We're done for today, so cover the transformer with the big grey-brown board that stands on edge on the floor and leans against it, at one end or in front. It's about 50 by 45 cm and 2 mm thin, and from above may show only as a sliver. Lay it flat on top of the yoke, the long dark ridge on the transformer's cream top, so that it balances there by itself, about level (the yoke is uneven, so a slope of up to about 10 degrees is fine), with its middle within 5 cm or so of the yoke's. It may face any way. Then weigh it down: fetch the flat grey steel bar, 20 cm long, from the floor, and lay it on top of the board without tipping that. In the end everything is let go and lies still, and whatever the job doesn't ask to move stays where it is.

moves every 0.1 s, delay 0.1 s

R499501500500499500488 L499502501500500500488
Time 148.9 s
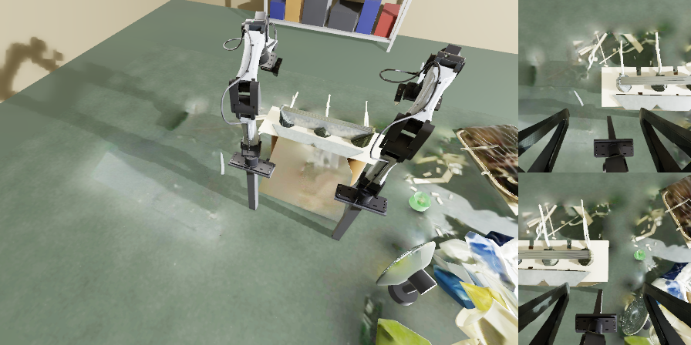C554 R641648436518588543593500463098 L505646491518588544592501461098

R498501501500499500488 L498504502499499500488
R496502502500498500471 L496508504499499500471
R495502502501497500476 L495510507498499500476
R489505505501494501472 L489520513497497500480
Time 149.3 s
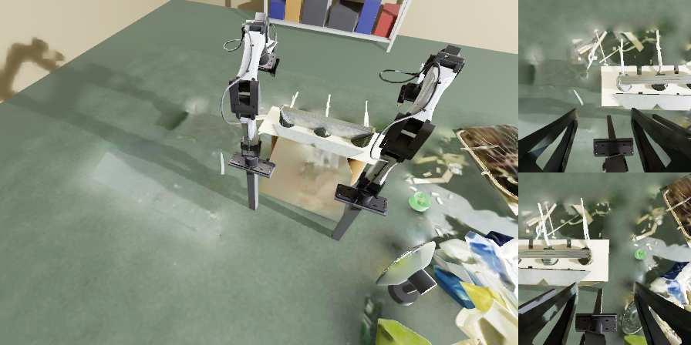C554 R641649436517589542593500463069 L505648491518589543592500461069

R484506507502491501483 L484528518496496500490
R485502506503492500492 L488524513496497500495
R480503507504489501500 L488525513496498500500
R475506510504486501500 L486526515497497499500
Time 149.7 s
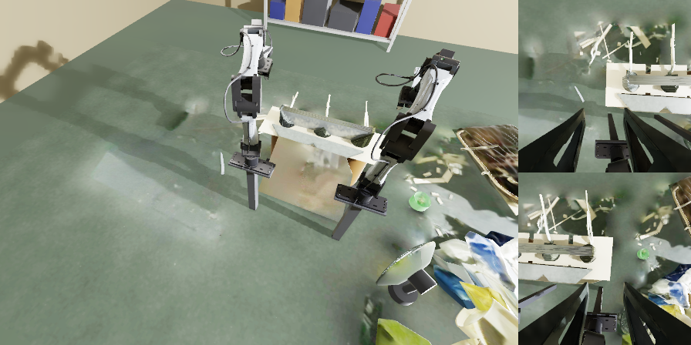C554 R638653437513590541595501469047 L501656495515591540594500465054

R469510511504483502500 L482533517495496499500
R477506508504488502500 L488525512495498499500
R476505508504487502500 L489525511496498499500
R473507509504486502500 L486526513497497499500
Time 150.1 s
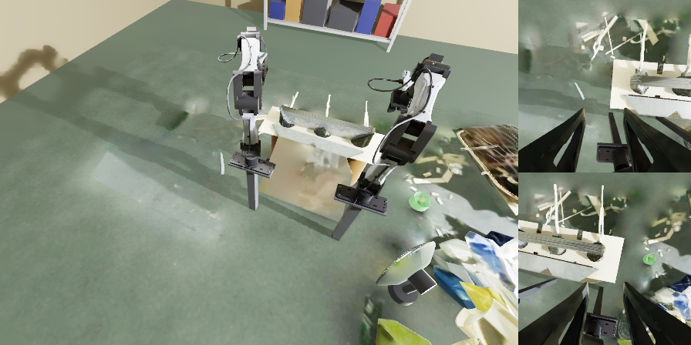C554 R632658440506590543598502481047 L496665499512593536595499469054

R467511510504483503500 L482534515496496499500
R476506507504487502500 L487526511496498498500
R476506507504487503500 L487526509496498498500
R473507508505485503500 L486527512497497498500
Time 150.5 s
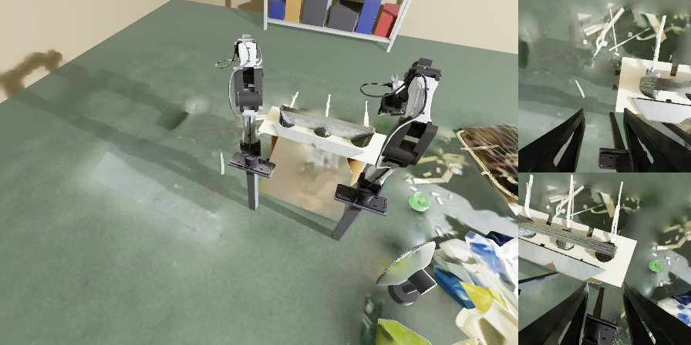C554 R624663442498590544600505495047 L490675503511594532596498473054

R466511509505483503500 L482535513496496499500
R474506506504487503500 L488528508496497498500
R474506505504487503500 L487527507497498499500
R473507506505485503500 L484528510498497499500
